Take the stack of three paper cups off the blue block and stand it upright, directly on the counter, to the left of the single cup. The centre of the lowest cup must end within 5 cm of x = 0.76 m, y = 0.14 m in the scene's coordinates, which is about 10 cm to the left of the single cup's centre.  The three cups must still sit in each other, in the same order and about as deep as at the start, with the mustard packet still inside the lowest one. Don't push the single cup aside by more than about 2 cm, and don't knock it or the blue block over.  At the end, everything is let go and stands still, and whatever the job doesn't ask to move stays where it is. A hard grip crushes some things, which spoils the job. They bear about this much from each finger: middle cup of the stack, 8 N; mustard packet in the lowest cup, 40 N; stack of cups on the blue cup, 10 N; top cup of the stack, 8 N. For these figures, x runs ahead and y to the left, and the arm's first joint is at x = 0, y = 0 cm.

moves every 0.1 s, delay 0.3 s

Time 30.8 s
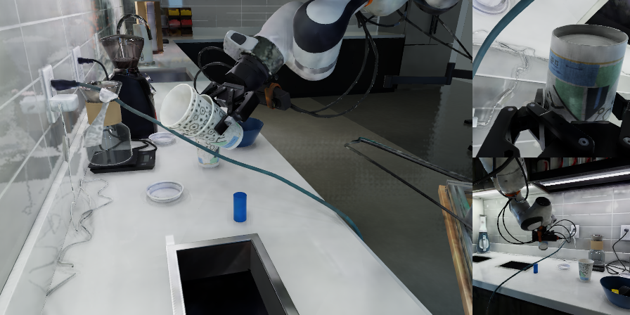C523 R486557425439559447565499424078e628483486

R516475539488505517500
R516476540488506516500
R517477543489507516500
R512477539491507514500
R515480545491507515500
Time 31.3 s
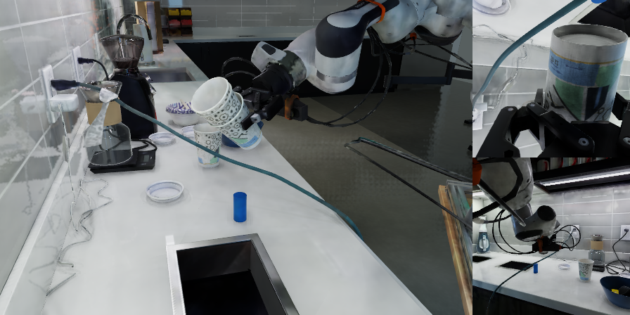C523 R498557435433542438567498426078e643500508

R517481549491508516500
R512482544492508514500
R515486548491509515500
R517490551491509515500
R512490546493509513500
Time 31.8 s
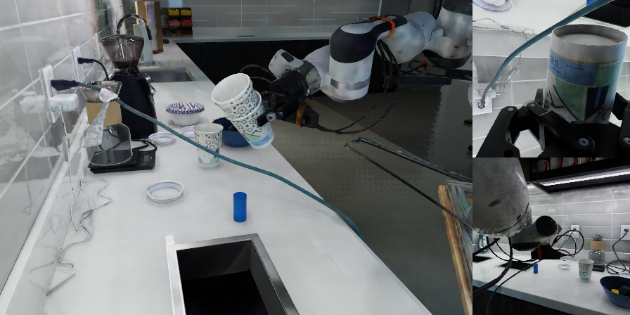C523 R506557442428529436566498425078e655516517

R515493549492509515500
R517495551491510516500
R513494546492509513500
R515498549491509514500
R516501550491509516500
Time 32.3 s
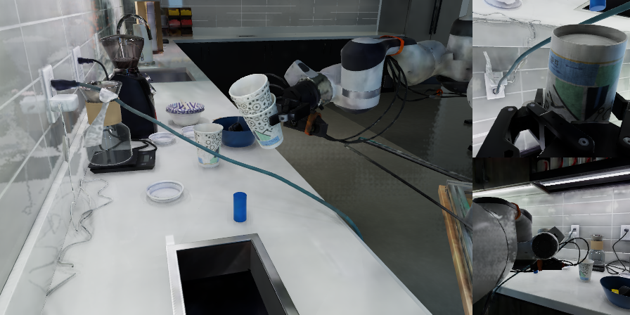C523 R513560452423516438563498422078e669534520

R512500545494509513500
R512505547493510514500e535551481
R513509548493511514500
R509507542495509512500
R509512544496510511500
